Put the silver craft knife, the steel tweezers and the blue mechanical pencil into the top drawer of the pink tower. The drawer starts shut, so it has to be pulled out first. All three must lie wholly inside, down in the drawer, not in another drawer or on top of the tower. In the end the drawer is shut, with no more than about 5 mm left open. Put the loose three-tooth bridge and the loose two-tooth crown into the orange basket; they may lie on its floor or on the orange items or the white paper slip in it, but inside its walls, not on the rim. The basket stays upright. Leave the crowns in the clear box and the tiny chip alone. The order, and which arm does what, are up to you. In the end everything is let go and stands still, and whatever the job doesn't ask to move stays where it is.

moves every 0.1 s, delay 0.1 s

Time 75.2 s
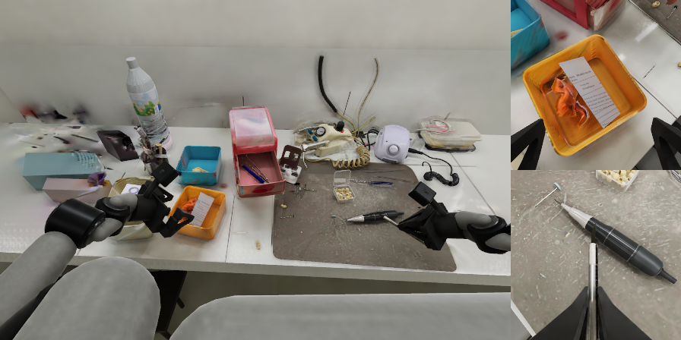C546 R595642340456577546572500569007e622538260 L453628345550571550571500430089e418578235

R501500498
hold
hold
hold
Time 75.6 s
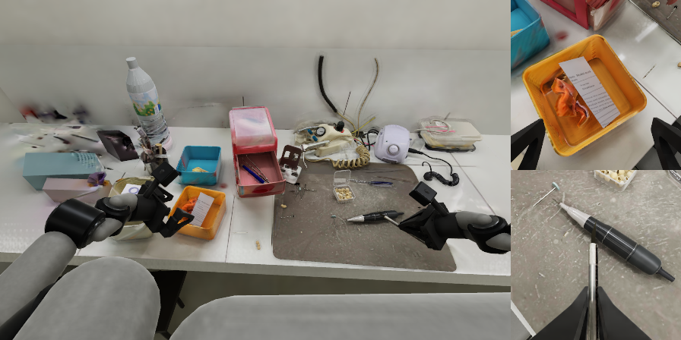C546 R595642340456577546573500569007e622538260 L453628345550571550571500430089e418578235

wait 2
R483485509499499500494
R465471519498497500494
R453457529501496502494
R455455532501496501494
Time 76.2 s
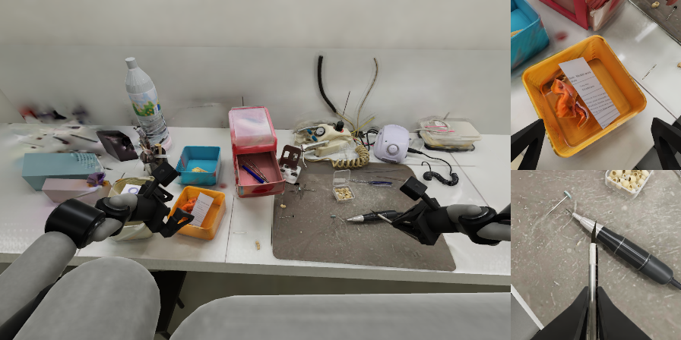C546 R587637342456579542572503569007e621536261 L453628345550571550571500430089e418578235

R456459529500496500494
R454458529500496501494
R453458528500497501494
R454458529500497501494
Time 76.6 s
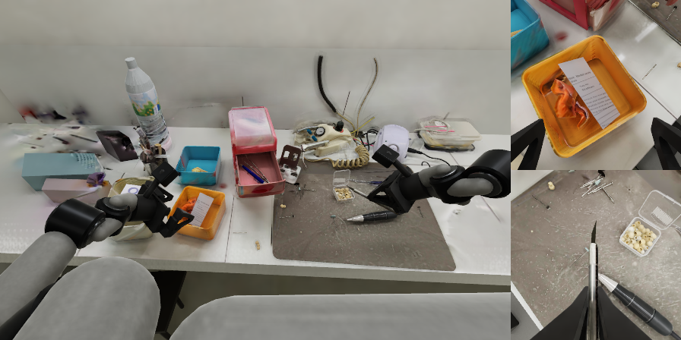C546 R571623352455581538569505572007e620536266 L453628345550571550571500430089e418578235

R456467523501497501494
R459476518501497500494
R461483513499497500494
R475488509e493513513
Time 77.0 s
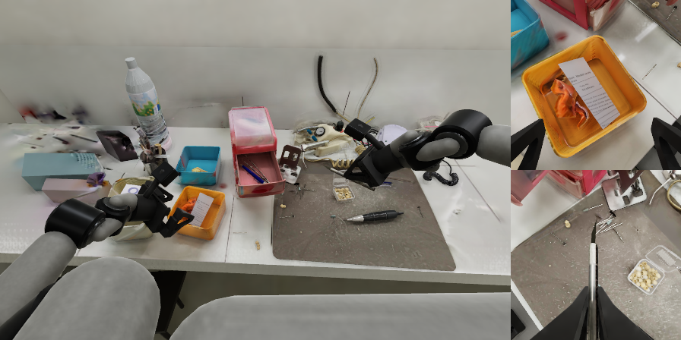C546 R555613359454582535567506574007e616539274 L453628345550571550571500430089e418578235

R476490509500499500494e491515513
R472495508499500498494
R457497505498498499494
R468496504
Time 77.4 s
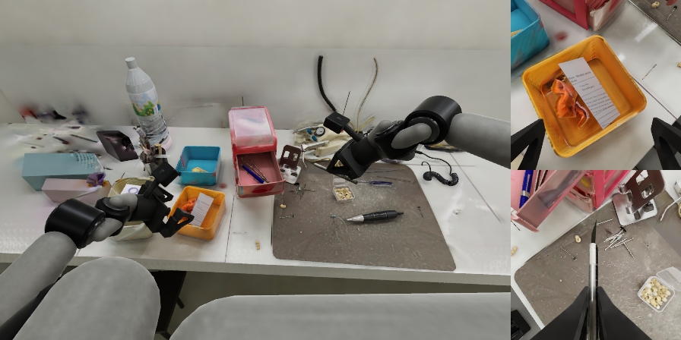C546 R544611361456584532566506575007e612545280 L453628345550571550571500430089e418578235

R472494506499499500494
R470497506498500498494
R459496506498498499494
R468495504
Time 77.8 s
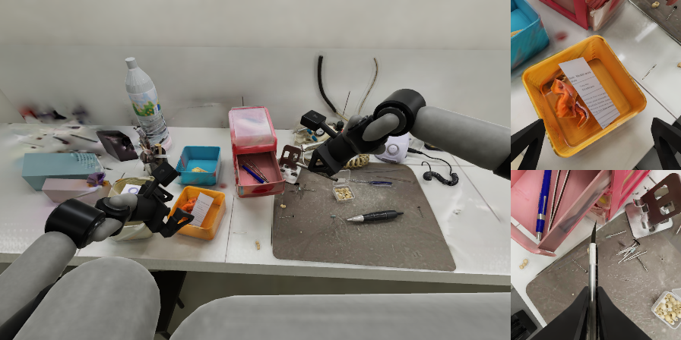C546 R533611363457586530566507575007e604550288 L453628345550571550571500430089e418578235

R471495505499499500494
R469497505498500498494
R458496505498499499494
R468494503
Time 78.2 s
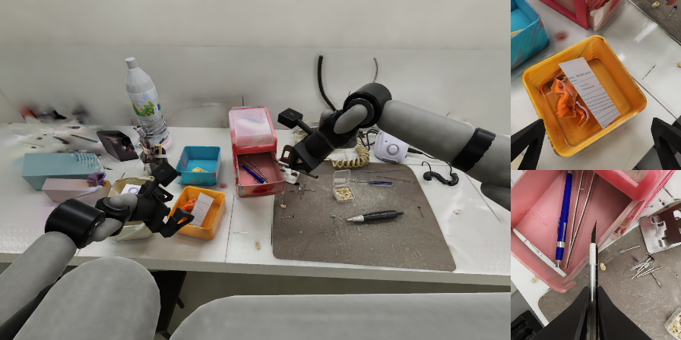C546 R521611365459587527566508575007e595554295 L453628345550571550571500430089e418578235

R471500505499500500494
R471507507498501498494
R471505504e472513510
R477507507500503501494e476517506
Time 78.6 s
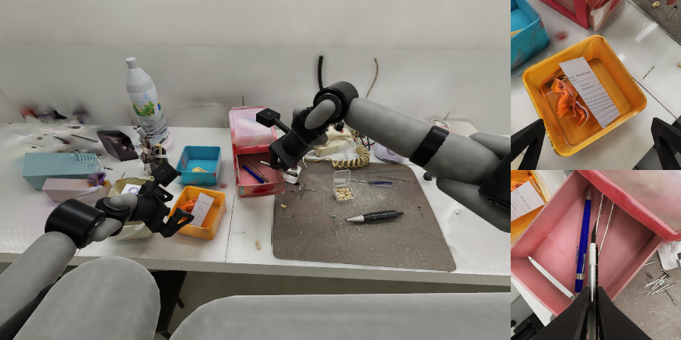C546 R510612366461589525566508575007e585558300 L453628345550571550571500430089e419578235

R484513516501509501494
R487517518500511501494
R484510518501510502494
R487507516503506503494
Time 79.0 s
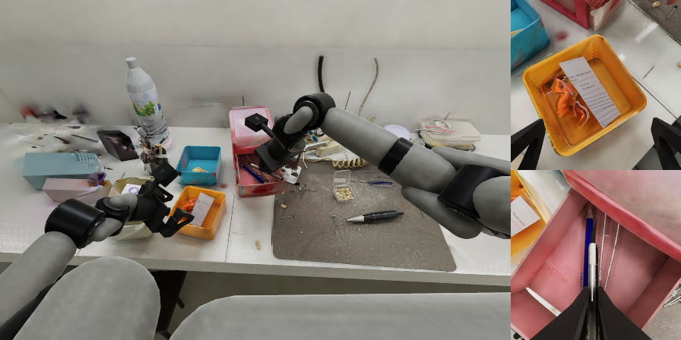C546 R504618370464589528573509567007e576565302 L453628345550571550571500430089e419578235

R490510511504503503494
R495507505502501502514e495511496
R497504500500500501513e496509496
R496498501500500502511
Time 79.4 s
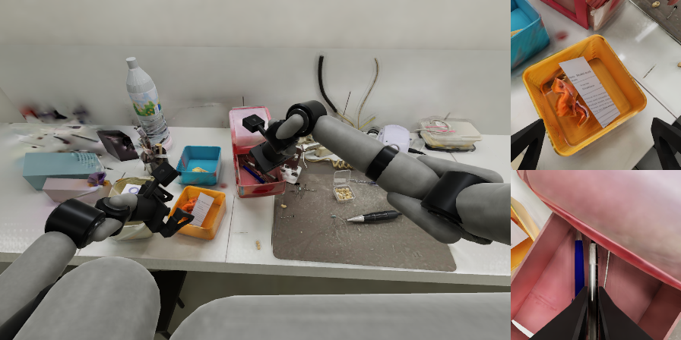C546 R502622374464588533576507564013e572568302 L453628345550571550571500430089e419578235

R497495502
R497495503
R498495503
R499497502
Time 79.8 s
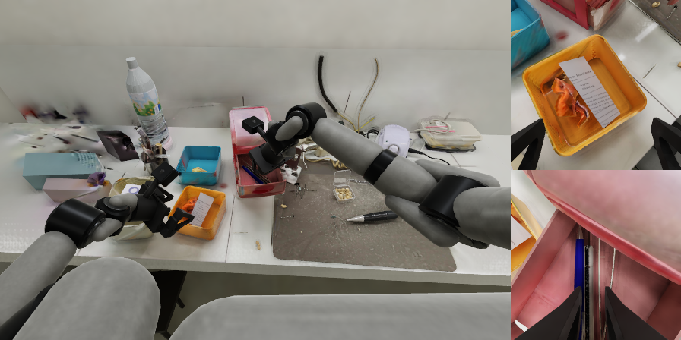C546 R501622374463587532576508564019e572569301 L453628345550571550571500430089e419578235

R501485499
R503472496
R510471492503495502507
R517479489506490504507
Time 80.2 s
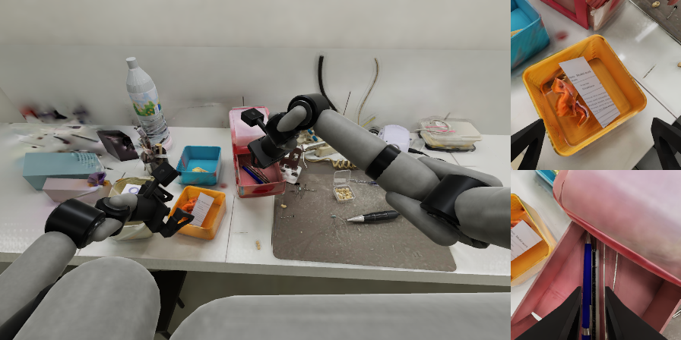C546 R500614373460586533575509566020e573569301 L453628345550571550571500430089e419578235

R520491489505492503511e533497487
R517497493503495501508e521501489
R508499493501496502505
R507498494502496501500
